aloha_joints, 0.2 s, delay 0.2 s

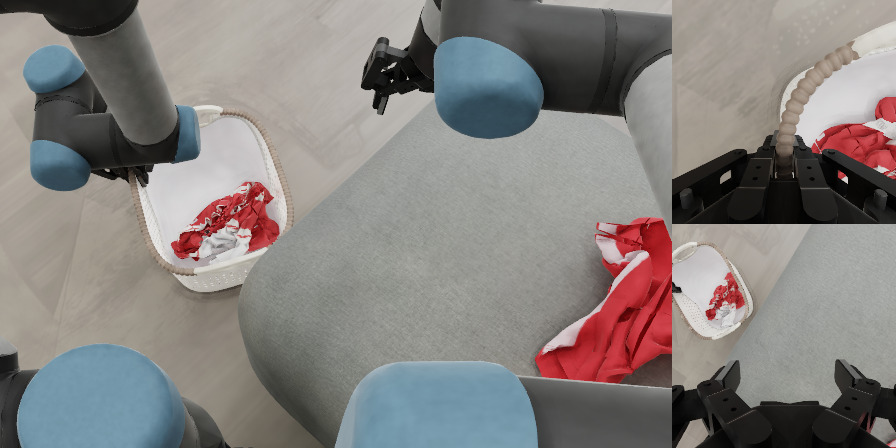R joints -144 -64 87 -119 -82 2, 443 280 158, 0 16 -99, 57 -81 -14, 85. L joints -130 -28 107 -169 -101 -1, 286 724 -261, 14 -12 -98, 76 -62 18, 7. Camera 10 -2 812, 36 34 -87, 69 -73 0
[-2.275, -0.491, 1.875, -2.956, -1.756, -0.023, 0.08, -2.518, -1.112, 1.522, -2.075, -1.435, 0.030, 1.00]

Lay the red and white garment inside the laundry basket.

[-2.275, -0.491, 1.875, -2.956, -1.756, -0.023, 0.56, -2.518, -1.112, 1.522, -2.076, -1.435, 0.030, 1.00]
